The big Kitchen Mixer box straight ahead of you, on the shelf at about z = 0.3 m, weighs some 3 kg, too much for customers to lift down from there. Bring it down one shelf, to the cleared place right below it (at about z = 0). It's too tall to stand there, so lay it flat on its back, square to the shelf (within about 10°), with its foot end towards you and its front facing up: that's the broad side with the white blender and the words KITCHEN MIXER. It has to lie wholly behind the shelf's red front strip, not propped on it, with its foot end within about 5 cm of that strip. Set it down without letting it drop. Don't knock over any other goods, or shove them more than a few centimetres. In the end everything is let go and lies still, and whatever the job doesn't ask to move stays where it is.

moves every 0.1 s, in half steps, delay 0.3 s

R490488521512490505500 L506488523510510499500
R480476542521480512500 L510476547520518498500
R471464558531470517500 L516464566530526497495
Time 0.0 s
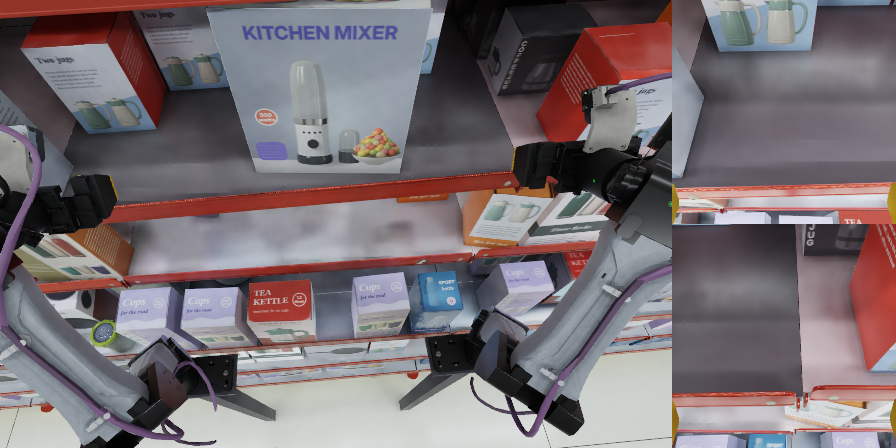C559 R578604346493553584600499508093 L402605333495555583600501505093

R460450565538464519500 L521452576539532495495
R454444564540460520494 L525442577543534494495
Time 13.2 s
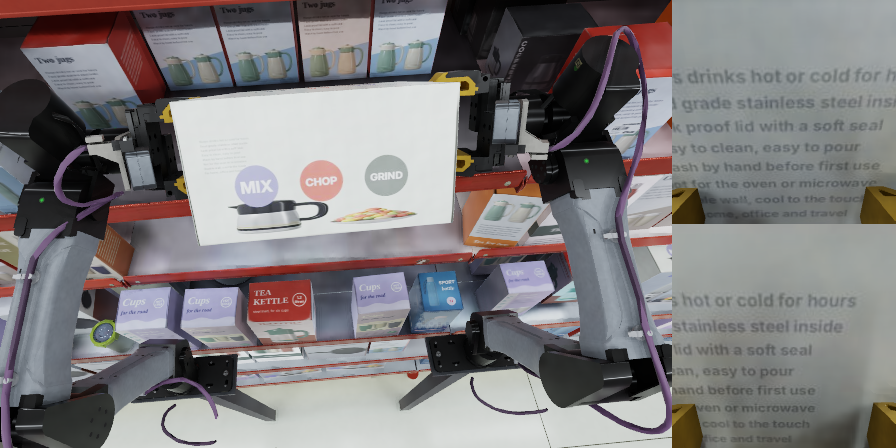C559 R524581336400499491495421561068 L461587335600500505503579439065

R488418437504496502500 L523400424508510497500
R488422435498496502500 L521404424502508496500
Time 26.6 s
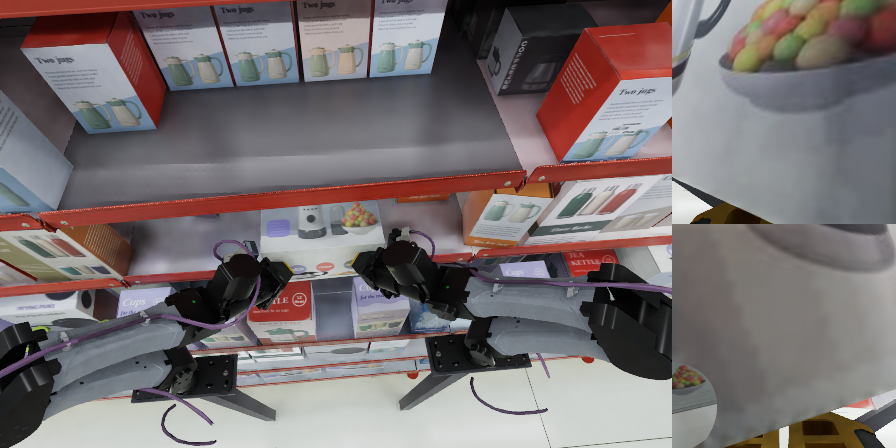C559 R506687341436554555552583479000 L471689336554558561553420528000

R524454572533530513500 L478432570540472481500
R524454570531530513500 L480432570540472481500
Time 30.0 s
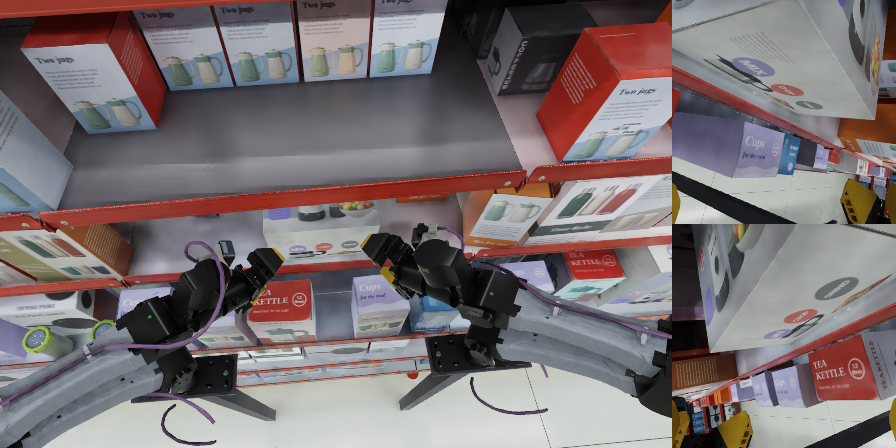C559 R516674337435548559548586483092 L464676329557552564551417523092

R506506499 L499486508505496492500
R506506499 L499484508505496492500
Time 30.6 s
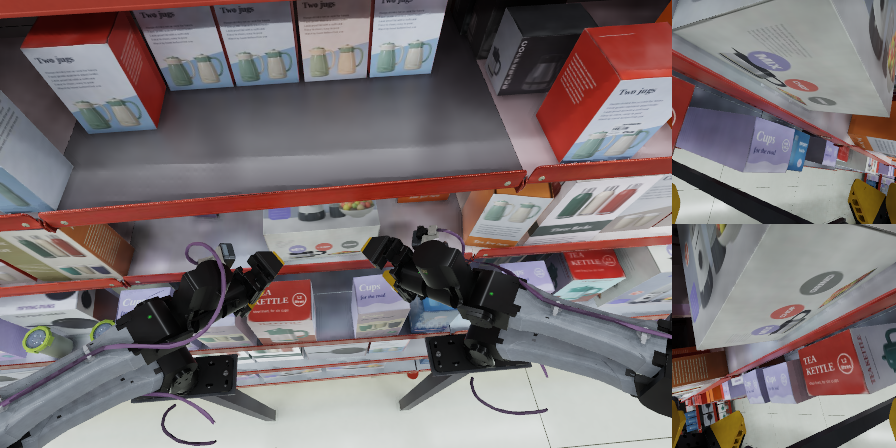C559 R517676336436552557551584481092 L463678328556556561553419525092

R508506501 L499484510507494493500
R508506501 L499482510507494493500
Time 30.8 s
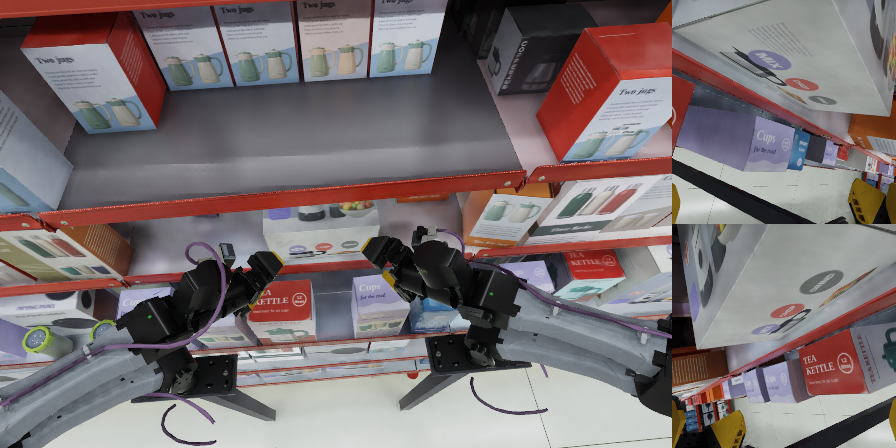C559 R517676336436552556551584481092 L463678328556556561553419526092

R508506501 L499482512507494493500
R508506501 L499482512507494493500
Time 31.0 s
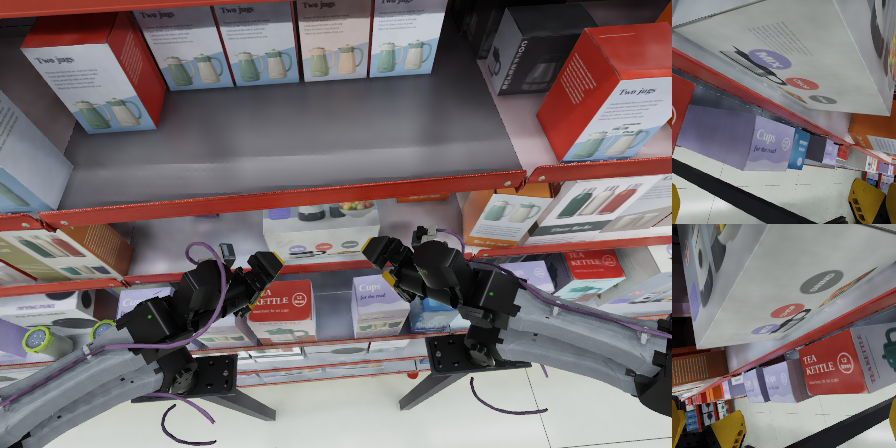C559 R517676336436552556551584481092 L463678328556556561553419526092

R506504501 L499482512507494493500
R506502503 L499482510507494493500
R506504503 L499482510507494493500
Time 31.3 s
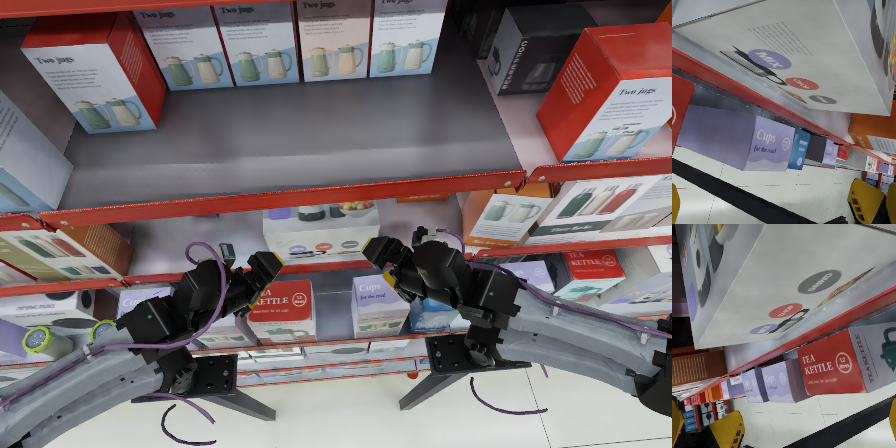C559 R517676336436552556551584481092 L463678328556556561553419526092

R504502502 L499482510507496493500
R504502502 L499482510507494493500
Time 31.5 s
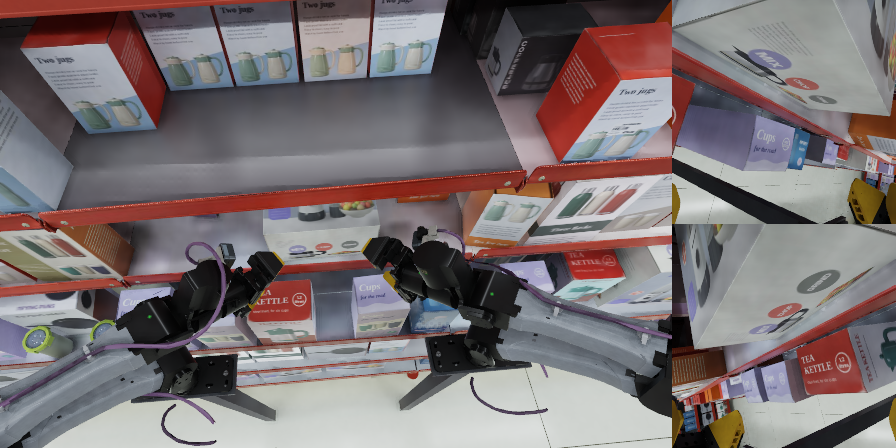C559 R517677335436552556551584481092 L463678328556556561553419526092

R504502502 L499484510507496493500
R504502502 L499484510507496493500
R504502502 L499484510507496493500
R504502502 L499482510507496493500
R504502502 L499482510507496493500
R504502502 L501484508507496493500
R504502502 L501484508505496492500
R504504502 L501484508507496493500
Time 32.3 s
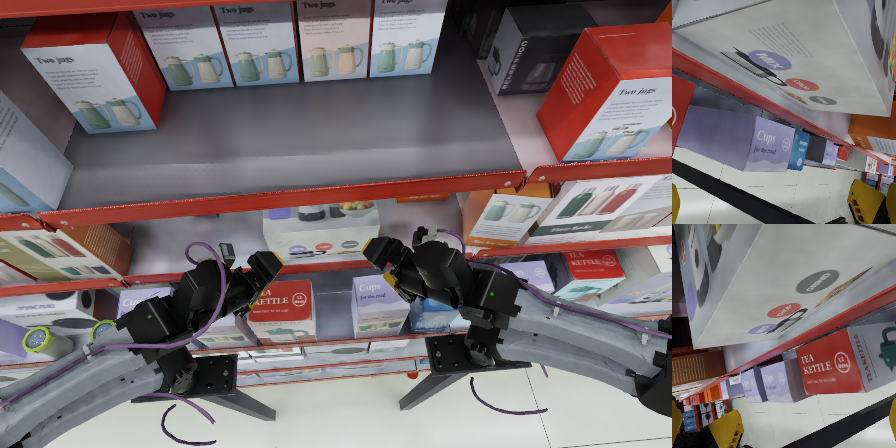C559 R517677335436552556552584481092 L463678328556556561553419526092

R504504502 L501484508507496493500
R504504502 L501484508507496493500
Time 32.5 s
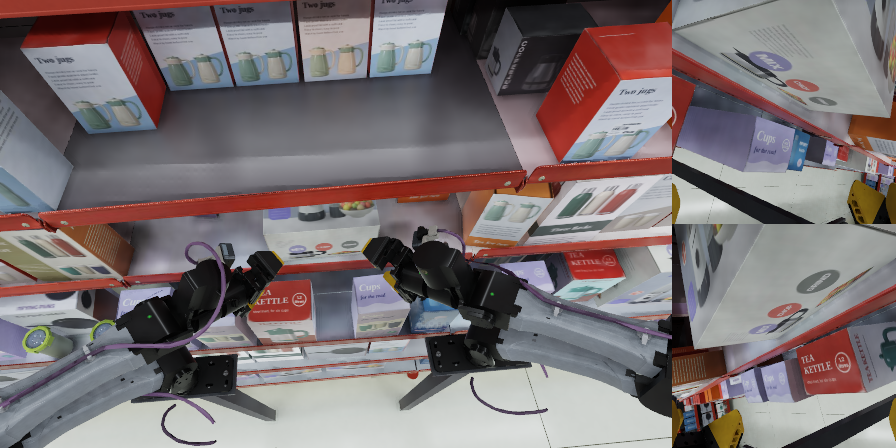C559 R517676335436552556551584481092 L463678328556556561553419526092

R504504502 L501484508507496493500
R504504502 L501484508507496493500
R502504500 L501484508505496492500
R502506500 L501488508505496494500
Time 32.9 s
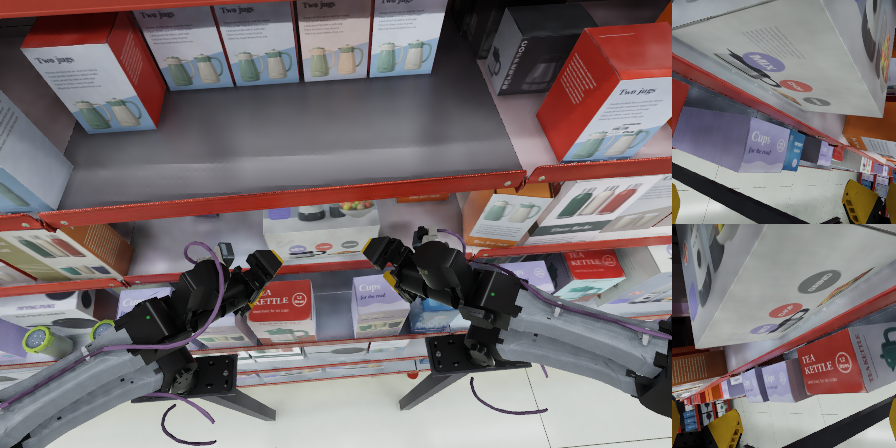C559 R517676335436552556551584481092 L463677328557555562552418525092

done
